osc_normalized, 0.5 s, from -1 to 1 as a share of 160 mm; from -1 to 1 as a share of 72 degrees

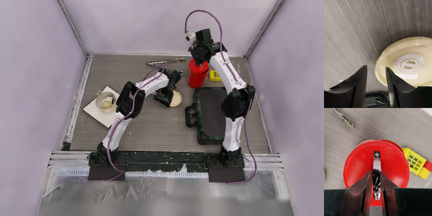R 502 -164 228, 66 10 -75, 43 -86 27, 11. L 333 -4 32, 0 11 -99, 95 -30 -3, 26. Camera -198 39 981, 47 -1 -88, 1 -100 1

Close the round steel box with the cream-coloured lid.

[0.012, -0.030, -0.091, -0.007, 0.005, 0.001, 1.00, 0.003, 0.001, -0.035, -0.002, -0.004, 0.000, 0.40]
